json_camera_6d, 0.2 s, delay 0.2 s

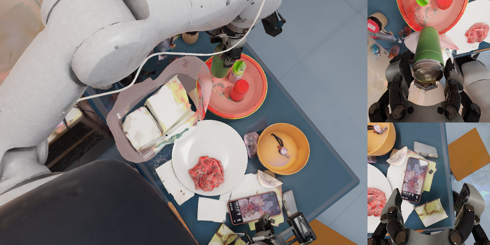R 257 304 829, 51 -7 86, 46 87 -19, 102. L 105 -179 777, -8 26 96, 25 94 -24, 58. Camera 1032, 0 -22 -98
{"right": {"position": [0.257, 0.304, 0.829], "rotation": [0.731, -0.491, -0.473, 0.457, 0.868, -0.194], "gripper": 0.102}, "left": {"position": [0.105, -0.179, 0.777], "rotation": [0.965, -0.223, 0.140, 0.252, 0.938, -0.237], "gripper": 0.058}}

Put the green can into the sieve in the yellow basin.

{"right": {"position": [0.257, 0.304, 0.829], "rotation": [0.732, -0.491, -0.473, 0.457, 0.868, -0.193], "gripper": 0.102}, "left": {"position": [0.126, -0.166, 0.832], "rotation": [0.963, -0.239, 0.126, 0.261, 0.943, -0.204], "gripper": 0.017}}
